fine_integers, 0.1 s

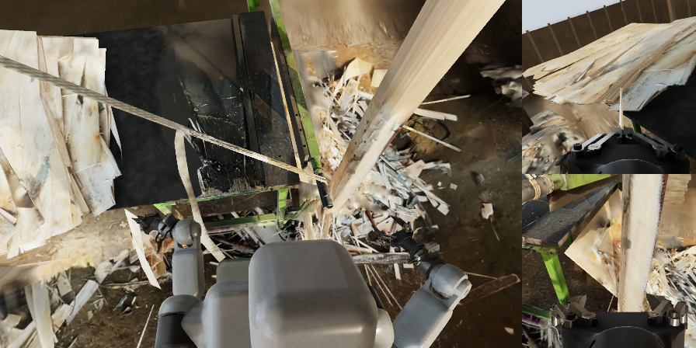R 293 -460 969, 76 28 -58, 35 -94 1, 89. L 384 530 915, 33 89 -31, 85 -42 -30, 2. Camera 40 20 2064, 40 -2 -91, -6 -100 -1
29346,-46048,96948,-26164,-4818,-13536,8940,38442,52969,91457,-18423,-8798,-10598,191

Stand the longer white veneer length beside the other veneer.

29346,-46048,96948,-26164,-4818,-13536,8940,40904,54228,90397,-18746,-9999,-10060,0
